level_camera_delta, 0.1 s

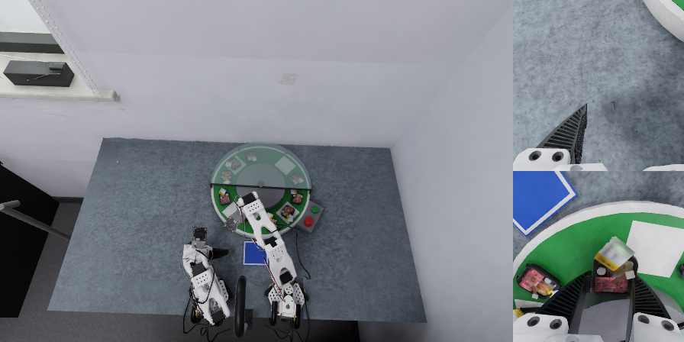R -13 907 310, 1 100 2, -79 -1 61, 37. L -172 933 215, -25 78 57, 96 28 5, 113. Camera 974, 2 89 46, 100 -2 0

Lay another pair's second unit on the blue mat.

R500499500500500500488 L500500500
